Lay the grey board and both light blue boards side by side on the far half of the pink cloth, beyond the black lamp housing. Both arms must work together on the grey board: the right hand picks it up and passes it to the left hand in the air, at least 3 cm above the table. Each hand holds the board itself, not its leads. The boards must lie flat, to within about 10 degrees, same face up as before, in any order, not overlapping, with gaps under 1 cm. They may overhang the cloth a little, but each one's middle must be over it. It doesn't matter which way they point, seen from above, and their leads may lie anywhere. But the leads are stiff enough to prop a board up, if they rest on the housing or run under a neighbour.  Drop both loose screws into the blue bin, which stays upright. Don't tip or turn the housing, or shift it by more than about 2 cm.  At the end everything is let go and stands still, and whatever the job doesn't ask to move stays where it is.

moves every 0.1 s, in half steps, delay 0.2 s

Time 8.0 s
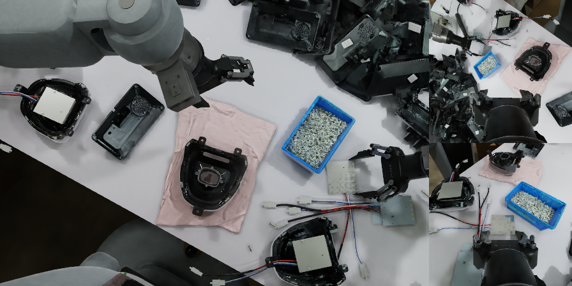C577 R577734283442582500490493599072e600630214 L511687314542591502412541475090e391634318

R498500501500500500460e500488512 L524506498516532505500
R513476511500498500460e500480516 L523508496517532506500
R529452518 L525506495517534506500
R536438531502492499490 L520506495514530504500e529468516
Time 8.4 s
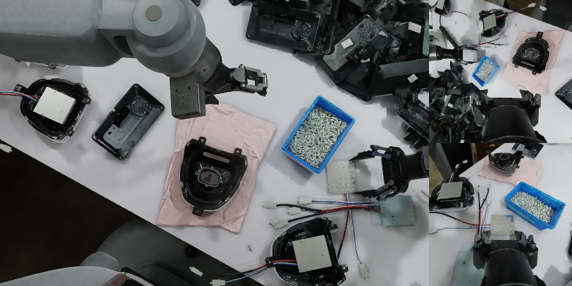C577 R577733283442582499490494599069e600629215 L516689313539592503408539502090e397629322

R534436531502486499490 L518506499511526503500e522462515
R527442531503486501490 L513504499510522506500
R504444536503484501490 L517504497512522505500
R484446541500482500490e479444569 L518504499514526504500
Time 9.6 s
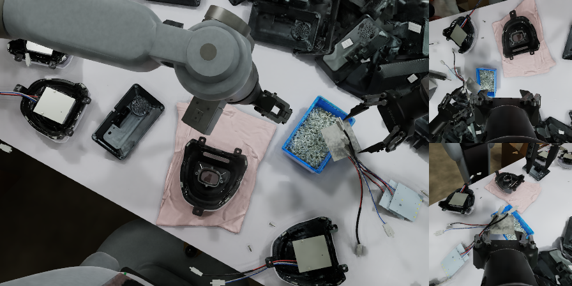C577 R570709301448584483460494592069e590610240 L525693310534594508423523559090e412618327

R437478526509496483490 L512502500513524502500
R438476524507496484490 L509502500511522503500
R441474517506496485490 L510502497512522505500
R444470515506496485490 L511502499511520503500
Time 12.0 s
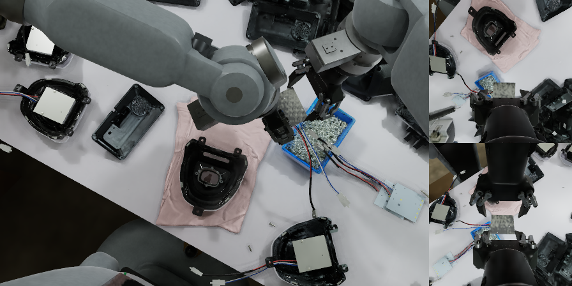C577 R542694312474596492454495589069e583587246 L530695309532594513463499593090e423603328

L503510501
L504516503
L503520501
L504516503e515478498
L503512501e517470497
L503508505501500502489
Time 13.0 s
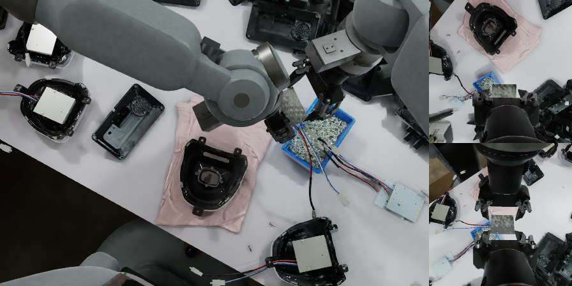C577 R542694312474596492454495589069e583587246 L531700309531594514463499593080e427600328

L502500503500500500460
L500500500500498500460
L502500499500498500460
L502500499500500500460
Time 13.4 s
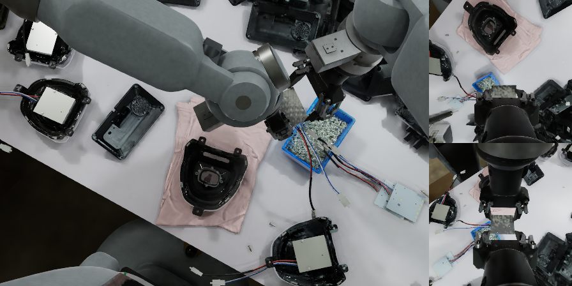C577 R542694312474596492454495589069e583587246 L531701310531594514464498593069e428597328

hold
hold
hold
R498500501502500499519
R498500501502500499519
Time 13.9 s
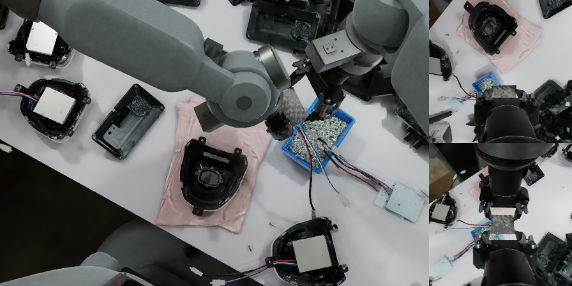C577 R542694312474596492454495589069e583587246 L531701310531594514463498593069e428597328

R500496500500500500516
R503496498499500498506 Le505478497
R520472495 Le507474496
R536450491
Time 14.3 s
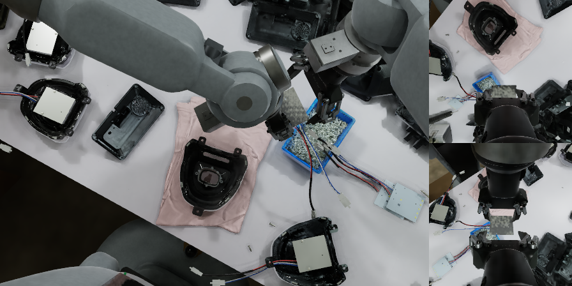C577 R541693312474596492454495589087e583586246 L531701309531594514463499593069e429597328

R532460496
R539484480502494499500 L492500502497494499490
R553496463503488496500 L487498505496488500490e494478497
R566496458503488496500e523478455 L483496507496488500490e494476497
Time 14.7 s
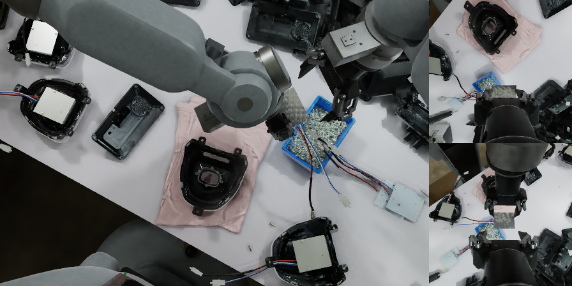C577 R547686311475596493453494588088e585582242 L531701309531594514463499593069e429594327

R558504456503486496500e522482458 L485494506496484500490
R560514452503486494500 L482496505493478499490
R555520451504486495500 L485496506493478499490
R531512469501492497500 L493496504496486500490
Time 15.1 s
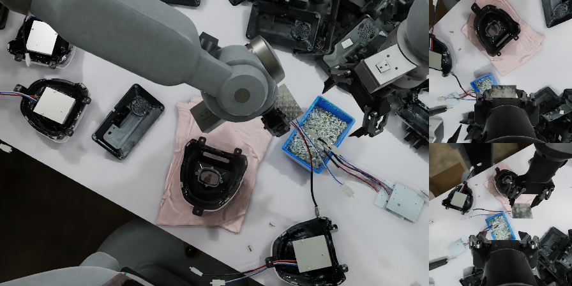C577 R559686303478597493445494583088e589580234 L528700311529595513452503588069e428592327

R531514469501492497500 L495494503496486500490
R545520461503484496500 L490494506495480498490
R557524450503486496500 L487494510493476499490
R531514469501492497500 L491496505496486500490
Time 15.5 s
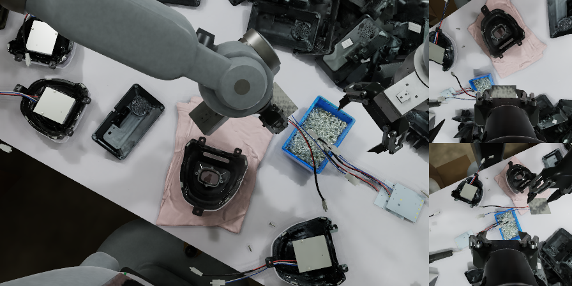C577 R568689297481598494438493578088e593580227 L526700311527595512441506580069e426593327

R530514467501490497500 L494494506496486497490e489508501
R545518461504486495500 L489494509493478499490e483512503
R555524451504486495500e530530439 L486498503491476500490
R550524451503484496500e529536438 L488496507492474498490
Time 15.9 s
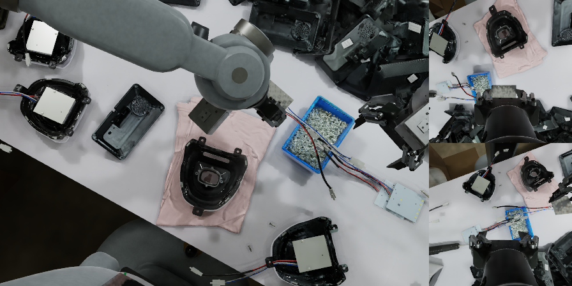C577 R577692290484599494432493573088e597582220 L524699312525596512431510571069e423594327

R545526449503484498500 L484494509492472498490
R538522458503486498500 L487496505493478499490
R537526459503484496500 L486496503491474500490
R543534458504480495500 L482496508489468501490
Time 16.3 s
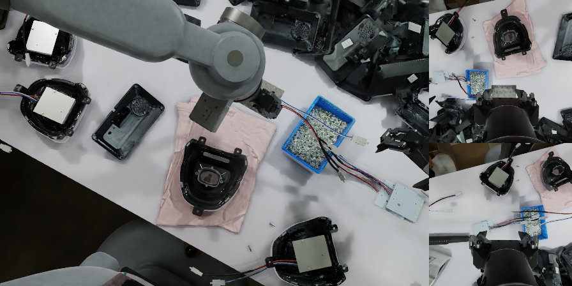C577 R588696282488599496424493564088e602587208 L521698313524597510419514556069e420595328

R526526465501486497500 L490496510495478498490
R522530469501486497500 L489498509495478498490e482516501
R528538473504480495500 L481498506488468500490e479520500
R526548465504480495500 L479500507487464501490
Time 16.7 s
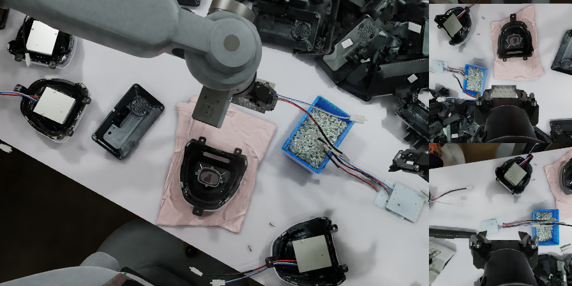C577 R596701276492600498416494555088e604590200 L518697314522597508410517539069e417597328

R525544467503478494500 L480500514488464500490
R517542477503484496500e497488504 L481502511488462500490
R513542479501490497500 L479504512489462501490
R512538484 L481506511494464501490
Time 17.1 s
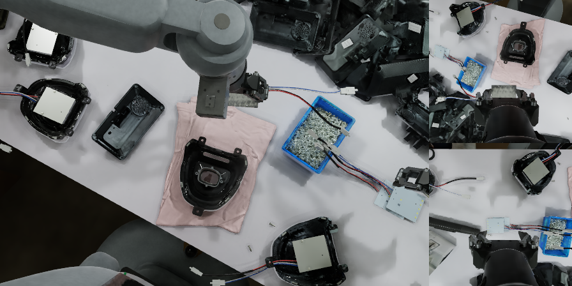C577 R602710272496600502409495542088e604589198 L514697316520598504403519513069e413600328

R506540485 L480508514497462504490
R508538489e495492528 L482510508496462505490
R506534490e492486534 L483512507496462505490
R509526492 L483516510497462504490
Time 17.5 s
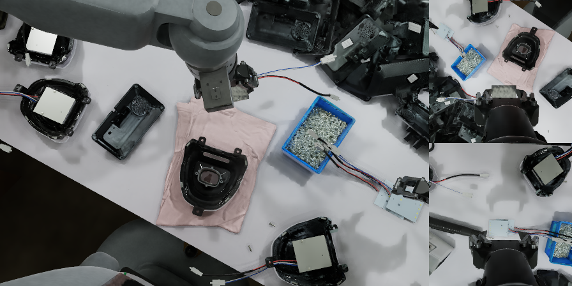C577 R604717270496600502408496539088e604590199 L510699318516599504403517484069e410602328

R506526494 L484518509497462504490
R503528494 L488520507498462505490
R501526493e491490533 L491520509498462505490
R502522495e489482538 L493520508497464504490
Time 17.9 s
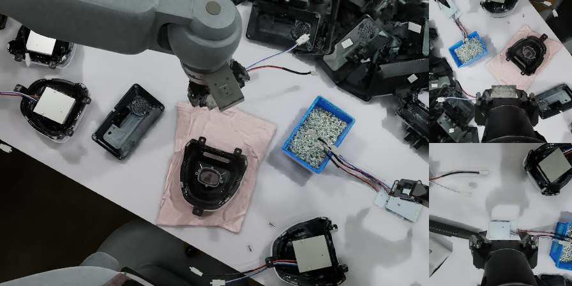C577 R605722269497600502408496539088e603589204 L506702319511599504411512457069e410603328

R506516494 L491520509497462504490
R507516496 L483518528503460510490
R502518495 L479522532503458510490e580392471
R501518493e491492528 L484524532505462509490
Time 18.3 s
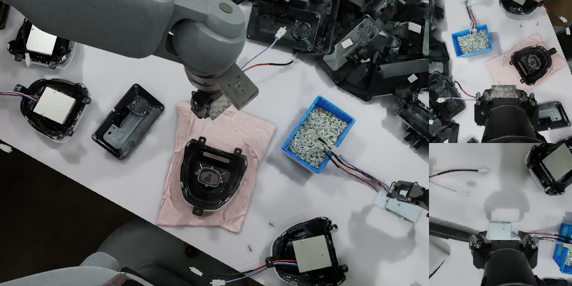C577 R605726269497600502408496539088e602587209 L506707317508600501425507434069e419590327

R500516496e489486534 L486522524502464508490
R506510494 L488522520501462506490
R504510495 L490522524502462508490e554468479
R501508497 L489522522502474508490e548480482
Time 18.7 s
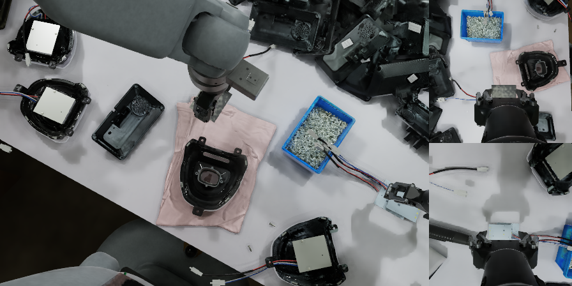C577 R605729269496600502408496539088e600586213 L504712319503600500447501415069e432577322

R500506496e489488525 L492520523505486504490
R500504496e486482528 L488526520505494502490
R504500495 L489532513e532496491
R503500496 L489532513e541490486
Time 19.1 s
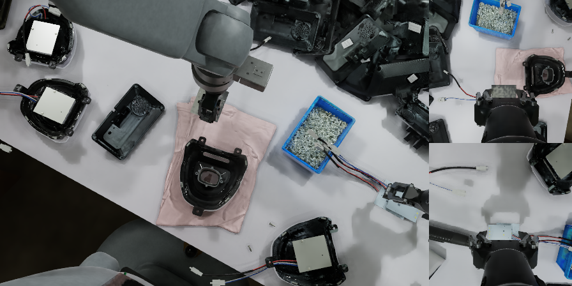C577 R605730269496600502408496539088e600585215 L504717321500600499461499408069e440575320

L490526519
R500502496e488488520 L488524520
R500502496e487484526 L490524515
L493522516e527498492
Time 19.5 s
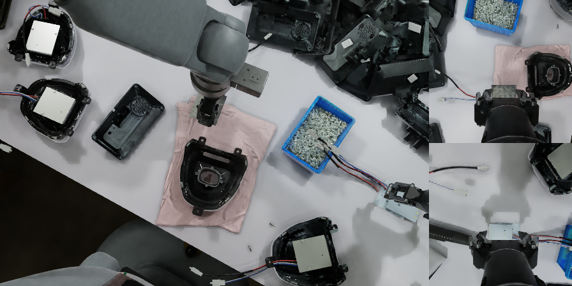C577 R605730269497600502408496539088e599584217 L503724321500600499461499408069e445576319

L493520516e528496489
L492516518
Re488486523 L491514517
Re485484527 L492514514
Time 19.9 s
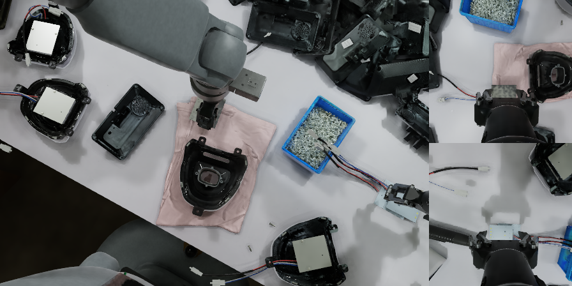C577 R606730268497600502408497538088e597582219 L503728321500600499461499408069e449578319

L493510516
L493506516
L495506516
L493508516
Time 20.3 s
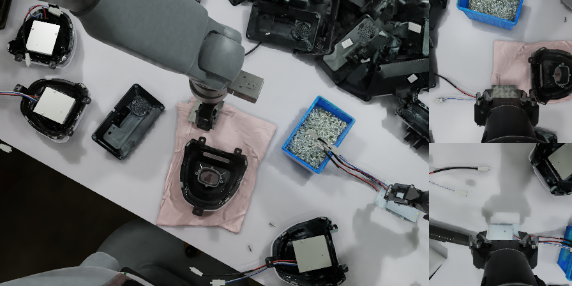C577 R606730268497600502408496538088e596581222 L502731321500600499461499408069e449580320

Re487488521 L493504516
Re486488524 L494504517e510496494
L494506517e511496496
L493502516
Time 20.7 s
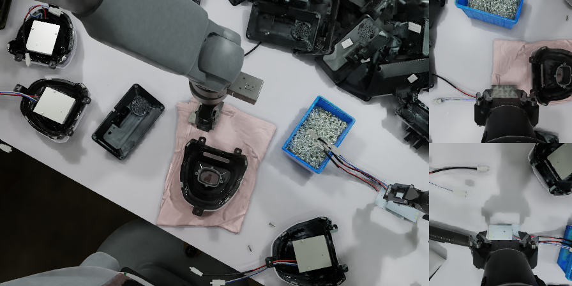C577 R605730269497600502408496539088e595580223 L502733321500600499461499408069e450581320

L494500515
L494498515
L494498515
L494498515
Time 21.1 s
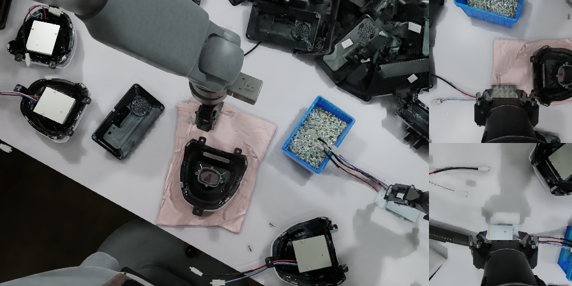C577 R606730268497600502408496538088e594579224 L502734321500600499461499408069e451582319

L494496515
L497496511
L497498506
L497500504
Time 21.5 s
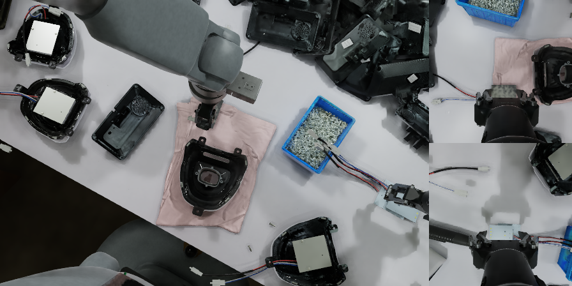C577 R606730268497600502408496538088e594579224 L501734322500600500461500408069e451581319

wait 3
R502504499
R502508499500502500500
R503512498
R503516496
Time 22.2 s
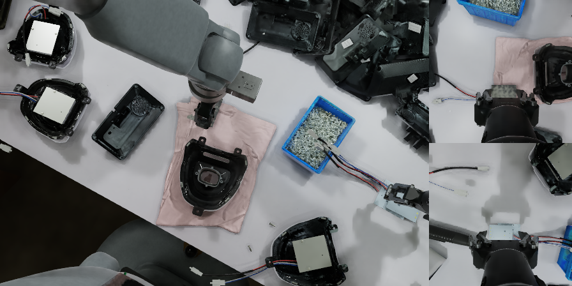C577 R606730269497600502408496539088e594579225 L501734323500600501461501408069e451581319

R503514496498502501500e494506517
R501512497e494504517
R505510497
R503510496
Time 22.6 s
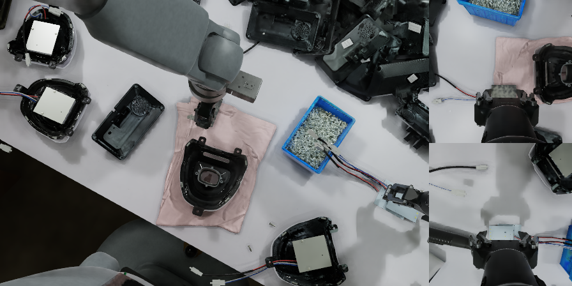C577 R606732268496600502408496540088e594580226 L501734323500600501461501408069e451581319

R501508497
R499508498
R499508498
R499508498
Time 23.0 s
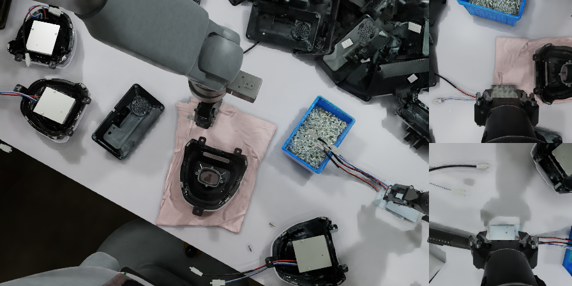C577 R606734268496600501408496540088e593581228 L501734323500600501461501408069e451581319

R499510498e493500516
R500500500
R500500500500500500495
R500502500500500500495
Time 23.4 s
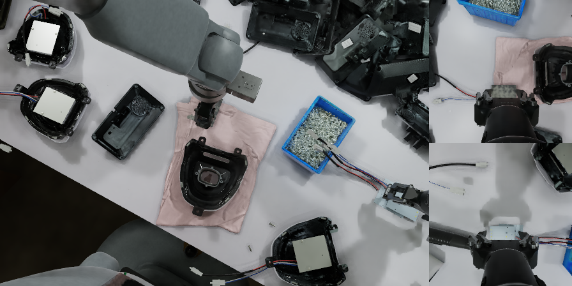C577 R606734269496600502409496540089e593581229 L501734323500600501461501408069e451581319

hold
hold
hold
hold
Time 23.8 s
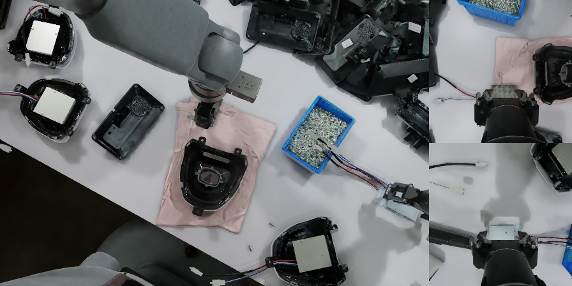C577 R606734269496600502408496540086e592581230 L501734323500600501461501408069e451581319

R502500495491500505500 L500500500500500500514
R502498492484500512500 L500500500500500500510
R506498499485500511487 L500498500500500500508
R507498505488500507487 L500496500
R504500503493500504460e479502537 L499466498501500497500
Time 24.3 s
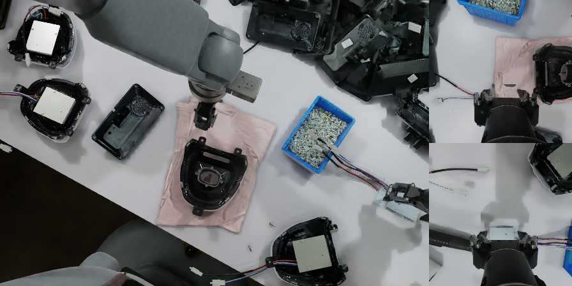C577 R606733268491599494409494540083e591582232 L501733323500600501461501408077e451580319

R502502503498500501460e477494533 L499438498502500495500
R504502495499500498460 L501452497
R504502495499500498460 L487456493500500496500
R503504496500500500460 L475444496499500494500
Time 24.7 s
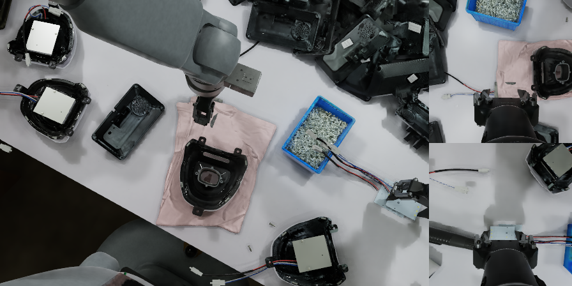C577 R606733269488599491409493541069e588583237 L501726324502600502462503408078e447574318

R503504496e486498519 L471434502501500493500
R495500491e483492519 L457446501501500497523
R491498484 L446456503499502498523
R486496480 L440460504499502498516e458450475
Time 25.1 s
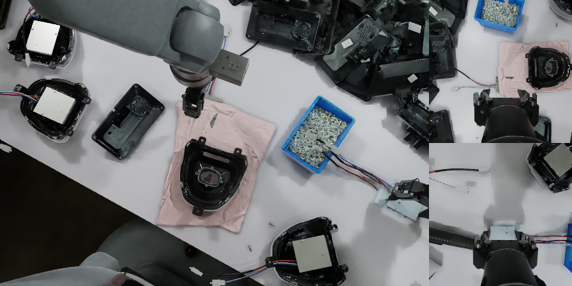C577 R607733269488599491409492541069e587582239 L497714325506600503463505407081e437565316

R488460486 L428452511e452442467
R488424491 L416444513
R490412499500504500490 L432456513
R488422495 L454468508
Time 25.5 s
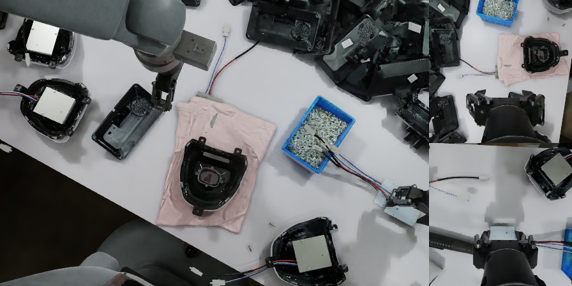C577 R604728265488599490409493541069e585577238 L483704328507600504462506408100e427555311

R491428491499504498490 L460472506e479472475
R493454495 L477484504e497478479
R488454500500510500490e490464478 L490496499
R478442498500518500490 L499502494
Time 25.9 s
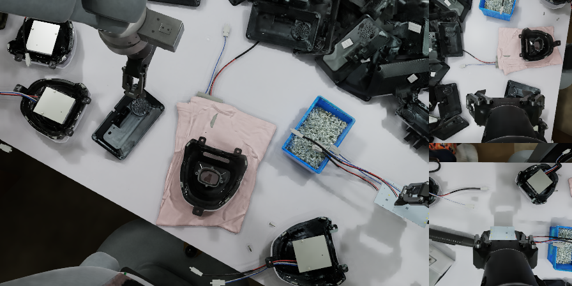C577 R602713265488599491410493544069e582564232 L474697331507600503462506408100e419548306

R481428506502520499490 L500500496
R487456501500512500490 L500500496
R480464509499512498490e486474487 L500500496e515492494
R461456513497518499490e479470487 L500502496e517492493
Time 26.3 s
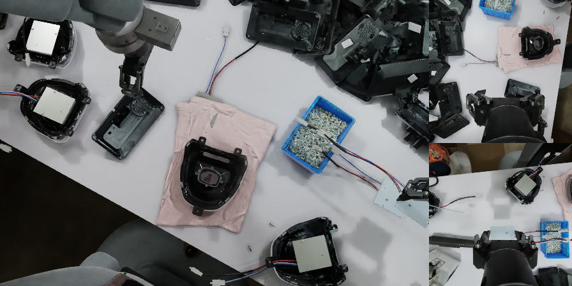C577 R598702265487599492416493554069e578555228 L473697331507600504462506408100e419547305

R452444525502518499490
R474466515502510499490
R470480517499510498490e495490491
R453482526498520501490e495494496
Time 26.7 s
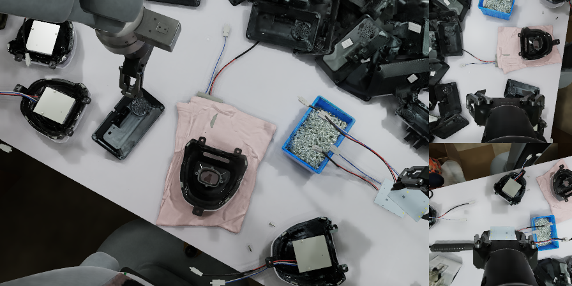C577 R591694267486599494423493564069e573550227 L473697330507600503462505408100e421546304

R436476541501520502490
R467484523502510499490
R466494521501510497490e511504491
R451498532499520498490e518512495
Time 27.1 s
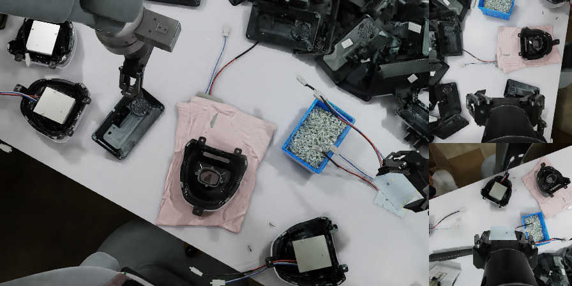C577 R582690272485599495432493573069e570547228 L473697330507600503462505408100e421546304

R430498542499520503490
R459500525499510503490
R464502522500510500490e513514502
R451502532499518498490e516518505
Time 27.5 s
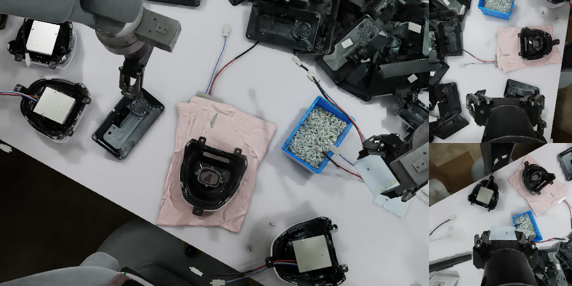C577 R572689278485599497442494581069e570548229 L473697330507600503462505408100e421546304

R431500541501520502490
R459500525501510502490
R463502523500510500490
R450502533497518499490e509520516
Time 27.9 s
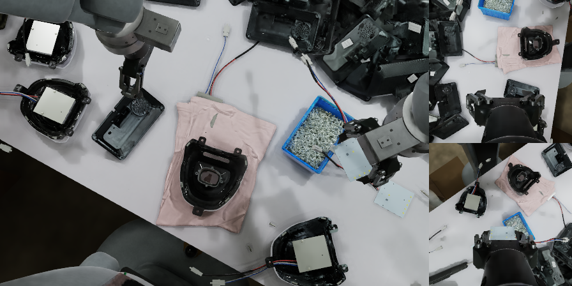C577 R562689284485599499452494588069e571550231 L473697330507600503462505408100e421546304

R437500540497520499490e513526518
R458500528502512503490
R462500526501510502490
R448502534500518500490
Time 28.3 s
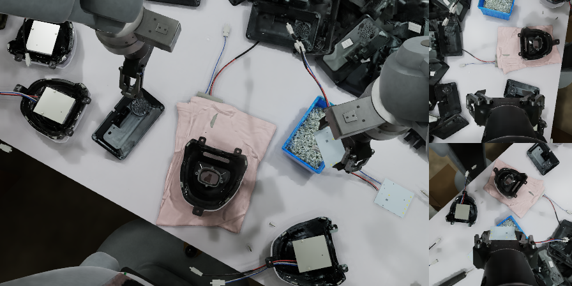C577 R552689290485599499464495593069e571553234 L473697330507600503462505408100e421546304

R436502541500520500490e505528525
R464502525500512500490e523530508
R459502525501512502490
R449502536500520500490
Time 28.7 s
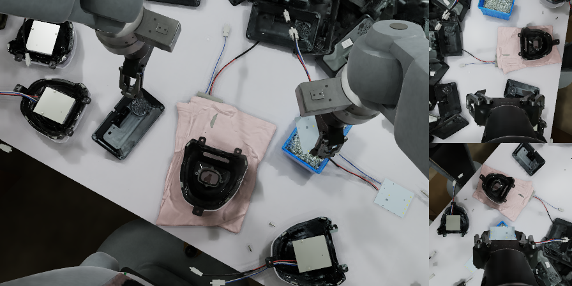C577 R543689296486599501475495597069e570556239 L473697330507600503462505408100e421546304

R434504542500520500490e500536532
R465504527500510500490e518538515
R458512524499512503490
R452520534500524500490
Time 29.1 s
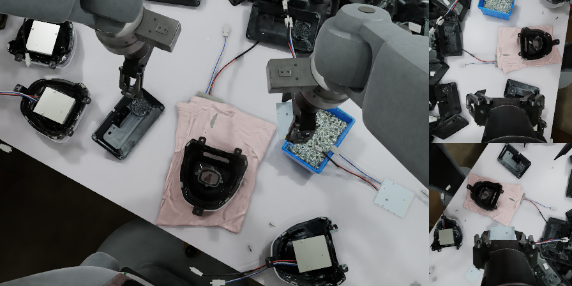C577 R533690302486599503487495599069e570561243 L473697330507600503462505408100e421546304

R446522530500520500490e502544531
R453530526500522500490e508556530
R447540528499528503490
R462530519499518503490
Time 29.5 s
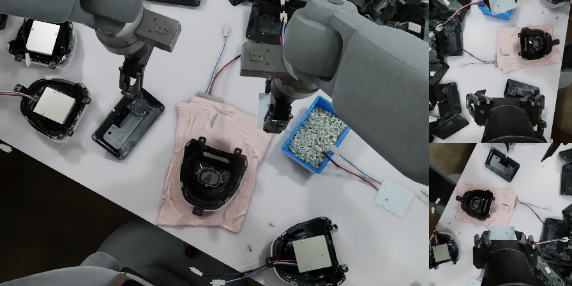C577 R523693308487599505502495600069e570568249 L473697330507600503462505408100e421546304

R471534514501518502490
R474546519502528499490
R468556509498522501490
R473552506498512501490
